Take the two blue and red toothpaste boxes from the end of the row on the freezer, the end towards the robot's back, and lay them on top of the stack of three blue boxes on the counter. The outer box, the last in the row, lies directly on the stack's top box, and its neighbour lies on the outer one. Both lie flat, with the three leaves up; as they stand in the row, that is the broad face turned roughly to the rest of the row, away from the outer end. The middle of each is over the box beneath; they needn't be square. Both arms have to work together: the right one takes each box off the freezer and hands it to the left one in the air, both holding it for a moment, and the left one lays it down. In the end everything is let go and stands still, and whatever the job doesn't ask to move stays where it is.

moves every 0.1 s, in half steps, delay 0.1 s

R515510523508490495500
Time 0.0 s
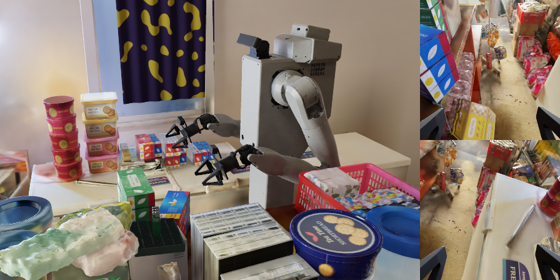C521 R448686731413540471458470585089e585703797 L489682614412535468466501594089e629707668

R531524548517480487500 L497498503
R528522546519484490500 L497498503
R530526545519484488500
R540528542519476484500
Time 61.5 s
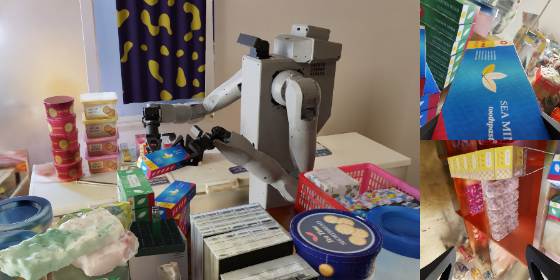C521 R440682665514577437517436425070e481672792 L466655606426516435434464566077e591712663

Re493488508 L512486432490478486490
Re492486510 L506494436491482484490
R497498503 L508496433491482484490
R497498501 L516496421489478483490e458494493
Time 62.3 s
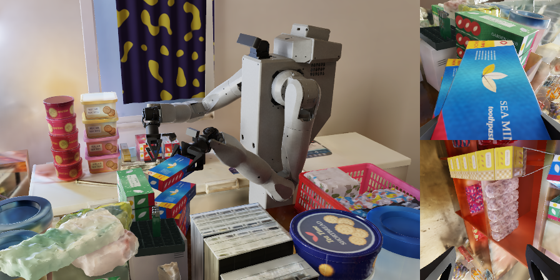C521 R440682665514577437517436425070e480670793 L471654578449520417414488550077e576711661

Re493488508 L508506437491484484490e468492488
Re493486508 L511506447492484486490e470492502
R497498503 L507506464497486490490
R497496501 L500514487500494494490
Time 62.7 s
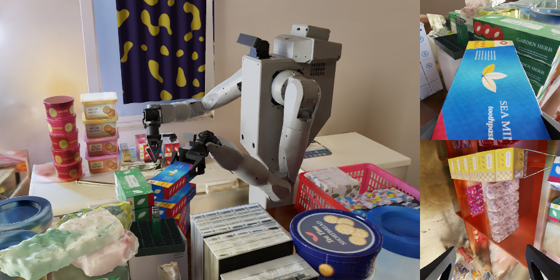C521 R441683665514577438517436425070e479669794 L473655567458521411409499542077e572710658

L500518494
L504522495e504502518
L504526495e504502523
L500526500
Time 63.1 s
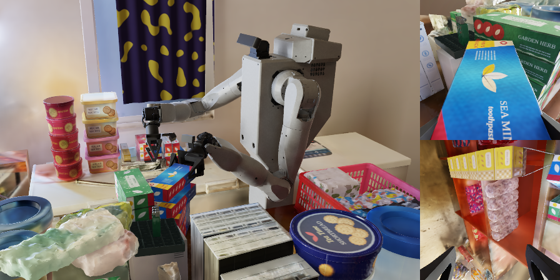C521 R440682665514577437517436425070e479668794 L473656566459520411409500542077e571710659

L501522498
Re493488506 L503516497
Re493488506 L503514497
R497498503 L503516497
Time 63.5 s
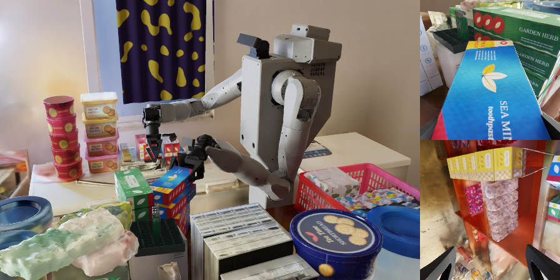C521 R441683665514577437517436425070e479668794 L473659567459521411409499542077e572710661

R496496500 L504514495
L504510495
L504508495
L504508495
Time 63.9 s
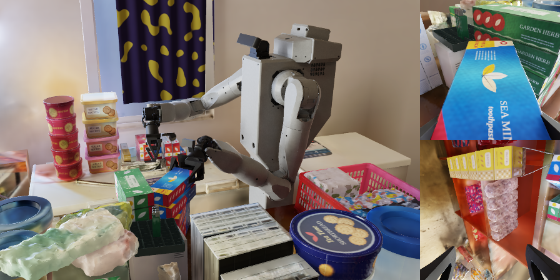C521 R440682665514576437517436426070e478667795 L473660567459521411409499542077e572710661

L503506497
L501506498
L501506498
L503504497
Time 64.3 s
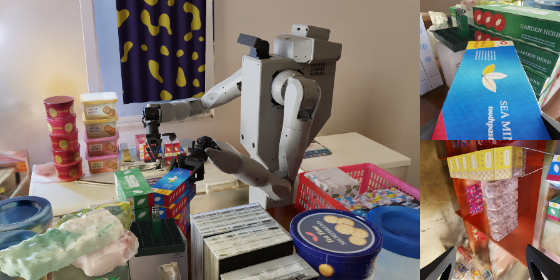C521 R440682665514577437517436425070e478667795 L473660566460521411409500541077e572710661

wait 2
L500502500500500500514
L500502500500500500514
L500500500500500500513
hold
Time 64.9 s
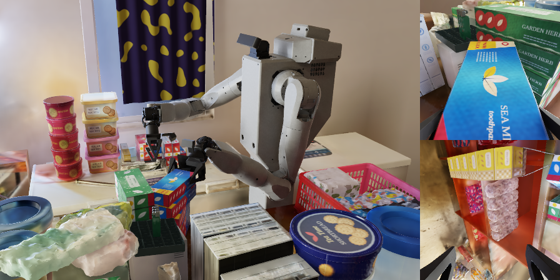C521 R440682665514577437517436425070e478667795 L473660566461521410408500540087e572710661

L497502503
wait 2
L504474512492500504500
L509448522485500507500
L513430528481500510500
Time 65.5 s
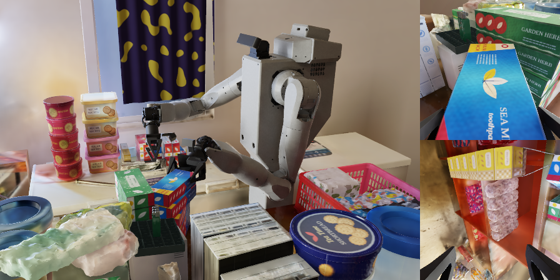C521 R440682665514577437517436425070e478667795 L473657567460518410409500540089e573710661

L516432525482500508500
L512460515488500504500e502500505
L504486506e498500510
L501504503
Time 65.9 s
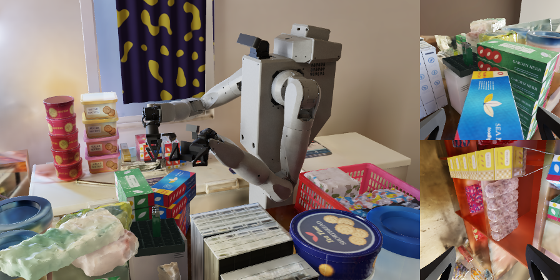C521 R440682665514577437517436425070e478667795 L475646571459505409409500541089e574710659

L502506501
hold
hold
hold
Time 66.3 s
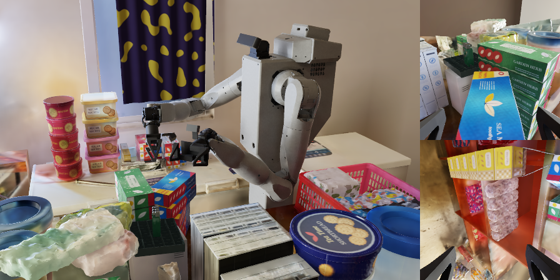C521 R440682665514577437517436425070e478667795 L476646571459505409409500541089e574710660

hold
hold
hold
hold
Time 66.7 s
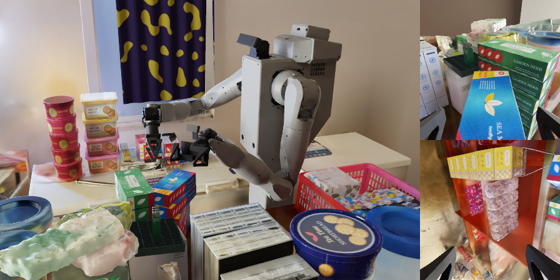C521 R440682665514577437517436425070e478667795 L476646571459506409409500541089e574710660

hold
hold
hold
hold
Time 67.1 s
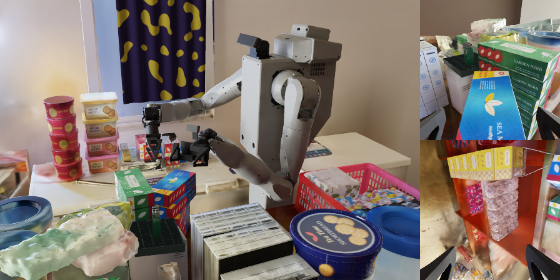C521 R440682665514577437517436425070e478667795 L476646571459506409409500541089e574710660

hold
hold
hold
hold
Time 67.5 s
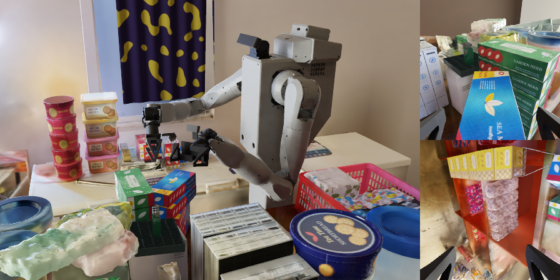C521 R440682665514577437517436425070e478667795 L476646571459506409409500541089e574710660

done
